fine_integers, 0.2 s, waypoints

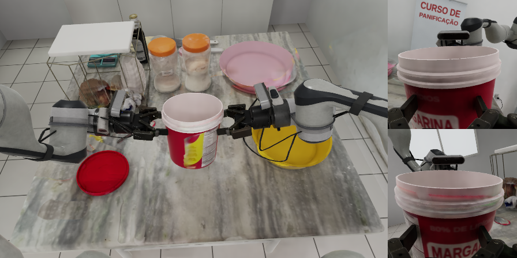R 545 -23 209, -6 99 -16, 97 2 -23, 88. L 540 130 215, 4 -99 -11, -97 -6 23, 84. Camera -7 7 861, 63 5 -78, 3 -100 -4
54497,-2283,20936,-14016,-11674,-9262,8780,53981,12963,21515,14286,-10812,10166,8384

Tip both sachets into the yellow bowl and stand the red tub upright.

53495,-4668,23484,-14156,-10362,-8578,8780,53164,6488,23327,14431,-10032,8879,8281
